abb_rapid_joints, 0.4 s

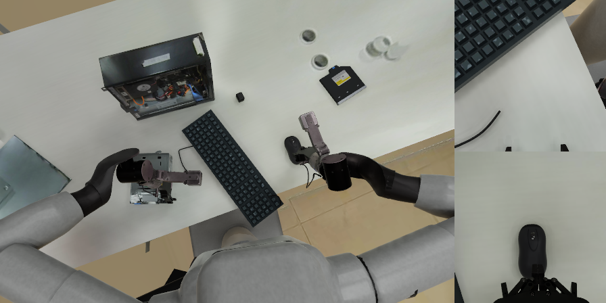R joints 90 81 -128 -133 109 18 -51, 315 -273 99, 44 -1 -90, 11 -99 7, 0. L joints -93 53 132 -108 -32 24 -42, 282 192 35, -16 -21 -96, -97 22 11, 71. Camera 174 19 1006, 20 -4 -98, -20 -98 0
T_ROB_R: MoveAbsJ [90.5,81.2,-128.3,-133.4,109.2,17.9,-51.5], vmax, fine, tool0;
T_ROB_R: g_MoveTo 0.0;
T_ROB_L: MoveAbsJ [-93.3,52.7,132.2,-107.5,-32.0,24.5,-42.4], vmax, fine, tool0;
T_ROB_L: g_MoveTo 70.6;

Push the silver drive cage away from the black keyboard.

T_ROB_L: MoveAbsJ [-91.4,58.2,129.7,-107.5,-22.6,19.6,-47.6], vmax, fine, tool0;
